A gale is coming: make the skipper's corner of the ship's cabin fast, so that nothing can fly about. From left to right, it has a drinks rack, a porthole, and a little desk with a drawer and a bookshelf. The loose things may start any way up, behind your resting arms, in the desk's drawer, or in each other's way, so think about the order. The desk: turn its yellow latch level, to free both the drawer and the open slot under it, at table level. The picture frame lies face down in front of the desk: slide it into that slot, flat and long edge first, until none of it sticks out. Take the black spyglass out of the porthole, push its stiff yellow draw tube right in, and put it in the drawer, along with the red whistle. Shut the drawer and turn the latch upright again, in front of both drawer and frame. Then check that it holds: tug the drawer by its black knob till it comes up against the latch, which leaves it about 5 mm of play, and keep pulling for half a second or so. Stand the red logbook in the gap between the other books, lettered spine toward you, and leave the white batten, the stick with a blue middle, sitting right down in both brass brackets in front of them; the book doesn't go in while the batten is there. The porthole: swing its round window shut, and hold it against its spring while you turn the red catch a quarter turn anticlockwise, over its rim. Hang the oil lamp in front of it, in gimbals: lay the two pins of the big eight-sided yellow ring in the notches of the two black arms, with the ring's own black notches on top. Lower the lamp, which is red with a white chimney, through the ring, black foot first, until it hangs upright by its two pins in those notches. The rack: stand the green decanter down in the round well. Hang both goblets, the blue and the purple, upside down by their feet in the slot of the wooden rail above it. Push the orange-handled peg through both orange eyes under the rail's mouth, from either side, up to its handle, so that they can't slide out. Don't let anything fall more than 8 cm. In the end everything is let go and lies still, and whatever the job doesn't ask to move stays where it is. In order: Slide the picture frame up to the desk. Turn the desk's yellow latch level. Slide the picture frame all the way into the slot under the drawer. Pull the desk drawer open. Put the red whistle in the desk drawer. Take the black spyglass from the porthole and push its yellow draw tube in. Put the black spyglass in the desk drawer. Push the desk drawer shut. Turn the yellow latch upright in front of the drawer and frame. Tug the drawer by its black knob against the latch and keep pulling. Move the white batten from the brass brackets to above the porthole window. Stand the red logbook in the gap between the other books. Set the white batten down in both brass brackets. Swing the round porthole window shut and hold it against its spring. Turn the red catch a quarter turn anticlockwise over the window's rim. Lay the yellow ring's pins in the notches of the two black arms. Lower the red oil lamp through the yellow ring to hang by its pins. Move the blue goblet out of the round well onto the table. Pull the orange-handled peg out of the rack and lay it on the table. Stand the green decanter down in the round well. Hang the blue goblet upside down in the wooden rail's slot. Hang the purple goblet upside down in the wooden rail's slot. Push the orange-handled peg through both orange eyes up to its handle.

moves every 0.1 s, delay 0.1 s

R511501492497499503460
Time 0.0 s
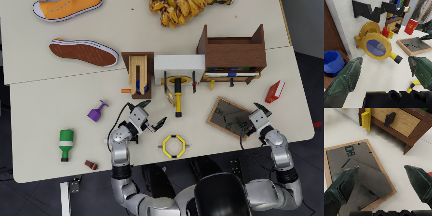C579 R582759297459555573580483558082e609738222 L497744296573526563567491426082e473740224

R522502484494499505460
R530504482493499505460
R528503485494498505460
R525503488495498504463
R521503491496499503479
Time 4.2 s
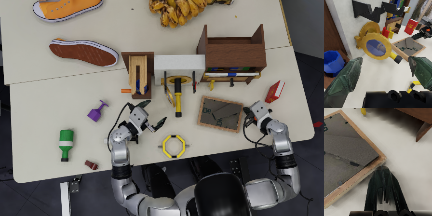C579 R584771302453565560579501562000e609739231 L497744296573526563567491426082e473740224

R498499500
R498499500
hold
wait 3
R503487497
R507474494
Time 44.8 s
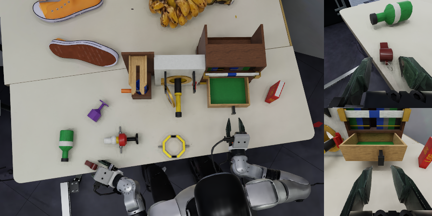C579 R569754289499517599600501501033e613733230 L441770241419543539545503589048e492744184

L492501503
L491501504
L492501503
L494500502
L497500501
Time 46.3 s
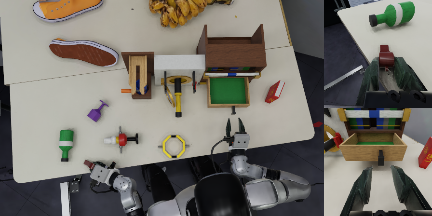C579 R569754289499517599600501501033e613732230 L438771243419543539545502589022e490745186

R498499496500493497506 L500489500
R496498493499486493506 L500478500
R494497492499481491500 L510475503502507502490
R491497492499480492500 L520479504503514503490
R491497492499479492500 L528485507504520505490
R491497492499479492500 L531486512505523506490
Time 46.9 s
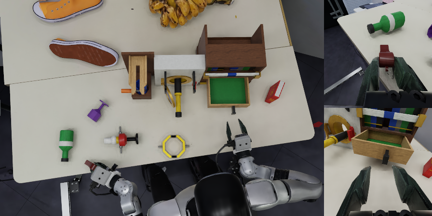C579 R568753286478520596596488524038e617723232 L441764242422541547553502585022e490741182

R490497493499479492500 L532489513506523506490
R490497494499480492500 L533491513506523505490
R491497495498480492500 L534492513505523505490
R491498496498481492500 L536493513505523505490
R491498497498481492500 L537494513504523505490
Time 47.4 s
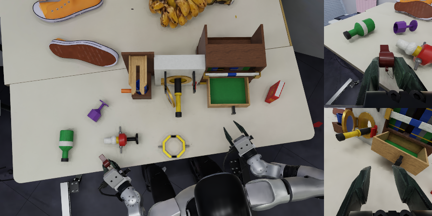C579 R564752282451526583580476555038e619709235 L453761246440532574578502563022e493735174

R492498499499481491500 L538495513504523505490
R492498499499480491500 L539498511503523505490
R492498500498481492500 L540499511503523505490
R492498501498481492500 L541499511502523504490
R492498502499481491500 L542500511502523504490
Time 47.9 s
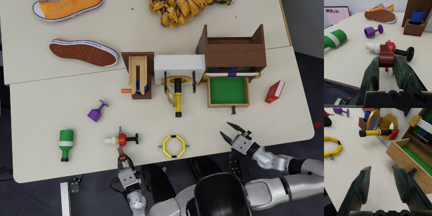C579 R559751280431536563554468578038e618700239 L468759252467523591594506533022e493732172

R492498503499481491500 L542500511502523503490
R493498504499481491500 L543501511502523503490
R493498505499482491500 L544500511502523503490
R493498506499482491500 L545501511501523503490
R497499506499489494500 L531502507500515502490
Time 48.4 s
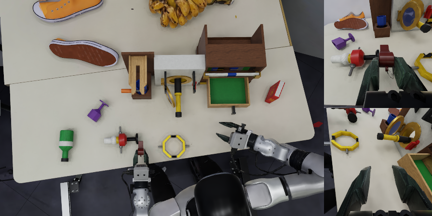C579 R554750279419546537522465591038e617698241 L484758258499519598599512499022e489732174

R497499507499489494500 L531502507500515502490e499507506
R495498506499487493500 L536501508501517502490e498510509
R496496508501490495500 L530500507501514501490
R498498508500490494500 L532501506500515501490
R496498507500486493500 L537501508500518502490
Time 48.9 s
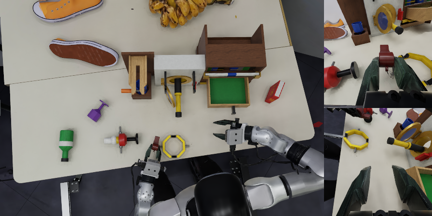C579 R550750279417554518499467594038e617703243 L496758263521518596596516476022e487736178

R496496509501490495500 L531501506500515502490
R498498508500489494500 L532501506500515502490
R496498507500486493500 L537501507500518502490
R496496509501490495500 L531499506501515501490
R498499508500490494500 L532501505500515501490
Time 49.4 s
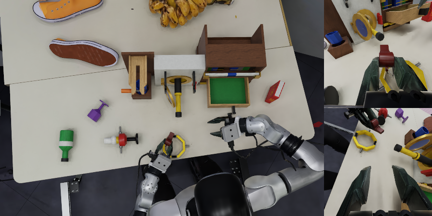C579 R546749279420560498474468591038e615710249 L508757268543517589587521454022e483740185

R496498507499488495500 L533502506500516502490
R495496508500490496500 L530502505500515502490
R498498507500492496500 L526503502499513502490
R497498506500492496500 L523503502499512502490
R495496507501492497500 L522501503500512502490
